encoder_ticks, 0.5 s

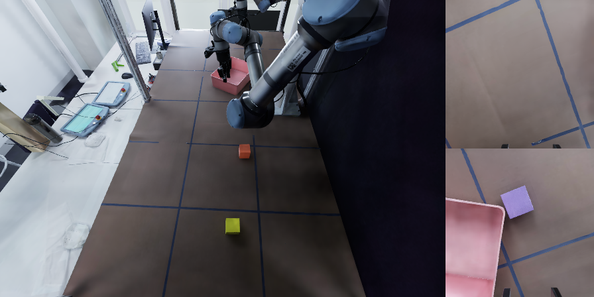R joints 53 -106 141 -98 132 64, 272 -471 271, -16 6 -99, -35 -94 0, 44. L joints -37 -141 -108 -51 -121 -35, 390 101 272, -16 9 -98, -38 -92 -2, 47. Camera 380 1057 921, 2 -57 -82, -100 -4 0
2649,841,3649,930,3554,2780,44,1627,439,814,1467,675,1651,47

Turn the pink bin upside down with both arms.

2538,859,3708,947,3521,2999,41,1701,185,1098,1421,706,1649,40
